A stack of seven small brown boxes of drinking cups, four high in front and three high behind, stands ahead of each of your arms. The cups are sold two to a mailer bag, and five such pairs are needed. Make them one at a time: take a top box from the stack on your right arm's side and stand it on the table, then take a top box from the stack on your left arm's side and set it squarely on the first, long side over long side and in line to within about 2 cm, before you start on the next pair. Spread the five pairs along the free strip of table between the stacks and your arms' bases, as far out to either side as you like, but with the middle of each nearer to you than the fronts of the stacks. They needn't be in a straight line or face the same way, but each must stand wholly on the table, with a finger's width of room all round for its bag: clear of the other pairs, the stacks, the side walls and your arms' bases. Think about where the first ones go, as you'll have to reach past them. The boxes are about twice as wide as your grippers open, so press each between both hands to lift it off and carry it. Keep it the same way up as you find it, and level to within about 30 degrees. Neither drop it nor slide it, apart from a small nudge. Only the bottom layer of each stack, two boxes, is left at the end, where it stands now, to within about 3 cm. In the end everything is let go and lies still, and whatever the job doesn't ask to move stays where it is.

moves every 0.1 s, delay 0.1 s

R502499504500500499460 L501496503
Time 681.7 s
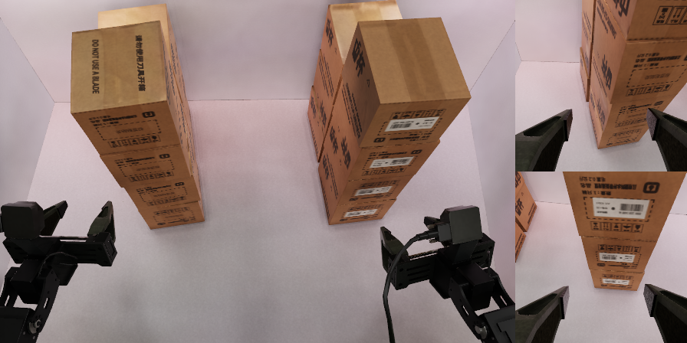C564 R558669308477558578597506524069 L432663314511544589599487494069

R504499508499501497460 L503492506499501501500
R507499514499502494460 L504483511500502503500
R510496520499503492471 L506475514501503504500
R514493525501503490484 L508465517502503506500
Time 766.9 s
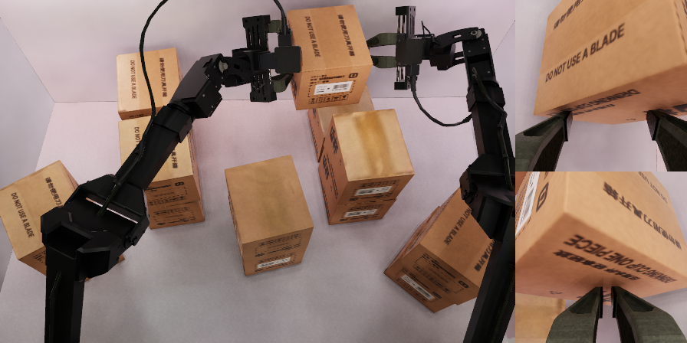C564 R543668399416544533493432573006 L509664394563552558509569428069

R391441462502489504500 L482463468497508500500
R395450453501490505500 L484475462497508500500
R400459445501491506500 L485483458497509501500
R406470435501492507500 L487496452496510501500
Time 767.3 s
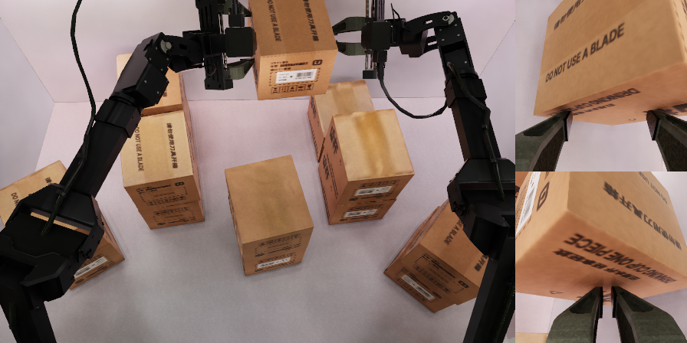C564 R527656393416542534495431573006 L493652388562553558507570429069

R411479428500493508500 L488504447496510502500
R419489422500494508500 L491514442496510502500
R425496418500495508500 L492521440495510502500
R431500415499494508500 L493525438495509501500
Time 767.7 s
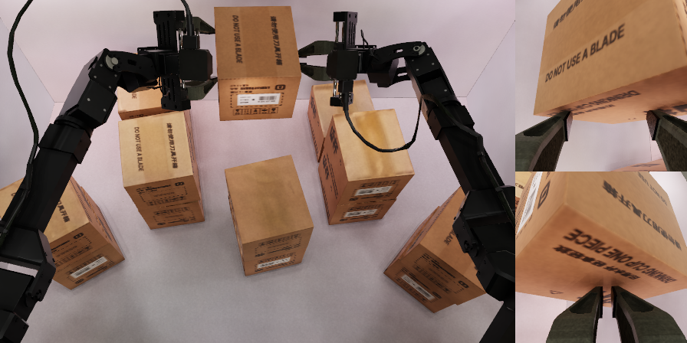C564 R512653376415538536500431572006 L479649373563555555501570429069

R435502414499494508500 L492528437494509502500
R438502414499494508500 L491525435494509501500
R440500414499494508500 L490522435494509501500
R442498414499493508500 L488518435494509500500
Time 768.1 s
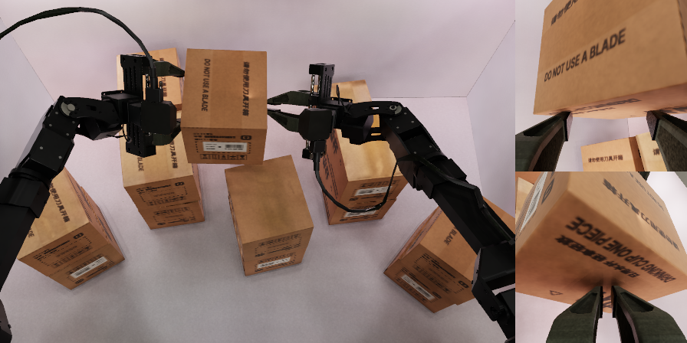C564 R500656354414533538506431572006 L467652354562557553496570429069

R444496415499492508500 L486515436494508500500
R446496416499492508500 L484514436494508499500
R448496417499492508500 L483513436494508498500
R454501422498492508500 L487515441493509497500
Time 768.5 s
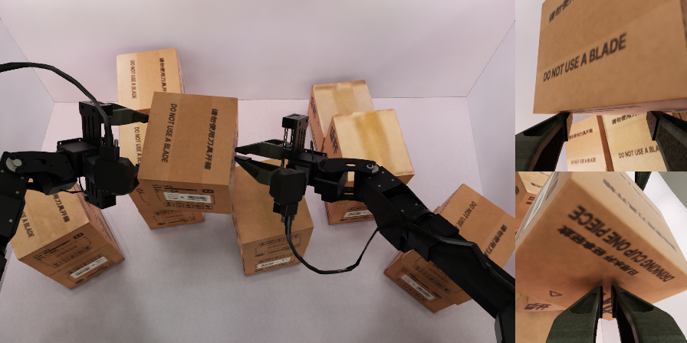C564 R487656328411525537510430570006 L453652330561559553493571430069

R459504427498493507500 L490518446493509497500
R468512437498495506500 L497524454493509496500
R474517444498496505500 L501528460493509496500
R479527451497497504500 L507534466493510495500
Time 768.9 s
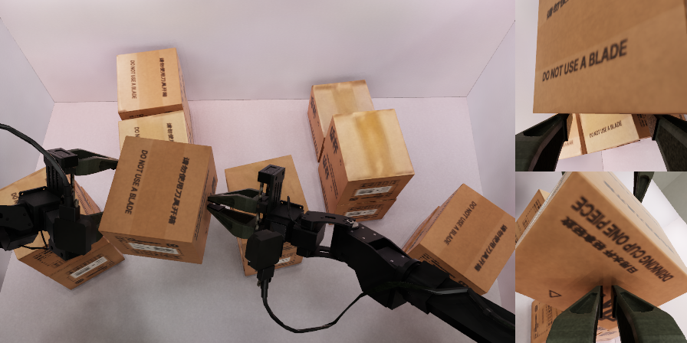C564 R479659310409519535512429569006 L446657314562560551489570430069

R482535456496498503500 L510538469493511495500
R486544460496499503500 L512549472493510495500
R490550463497501503500 L514556474493510495500
R492558467498502501500 L516567477492509495500
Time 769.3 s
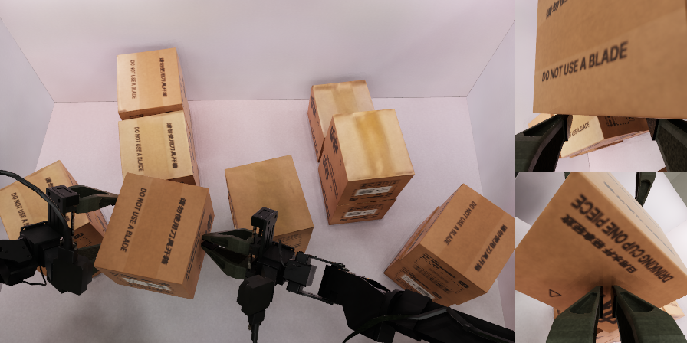C564 R477673300409519538515430570006 L445670306563561547484570430069

R493563471498503500500 L517574479491508496500
R494565476498502499500 L518577480491506496500
R495564480499502499500 L518576480492505497500
R493558485500501499500 L518570482492504497500
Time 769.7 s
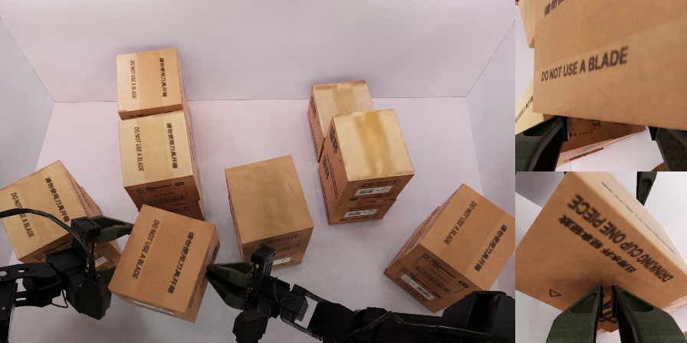C564 R477696295413521544519432571006 L445693303562563546480570432069

R490551489500501499500 L519566481491504497500
R490545491500500499500 L519559481491504496500
R489539492501499500500 L518554480491503496500
R489533492501498500500 L518546479491504496500
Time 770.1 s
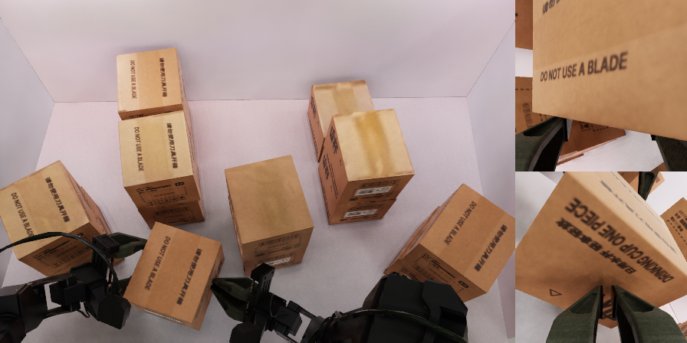C564 R477714295416526548520432571006 L446712303561564547478570432069

R489529492501498501500 L517541479491504496500
R488522491501497501500 L518534479492504496500
R489517490501497502500 L519529477492505496500
R489510491501496502500 L519522477493505495500
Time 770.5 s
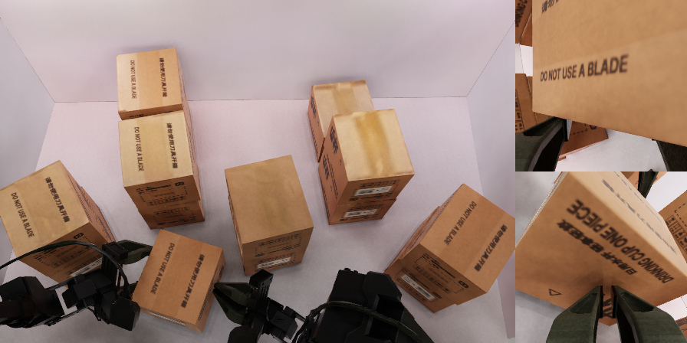C564 R477725295418528551520431570006 L445722303559566547479569431069

R488506490501496503500 L519518477493506495500
R489502490500496503500 L519512477493506495500
R489498489500496503500 L519509476493507495500
R489496489500495503500 L519507477493507495500
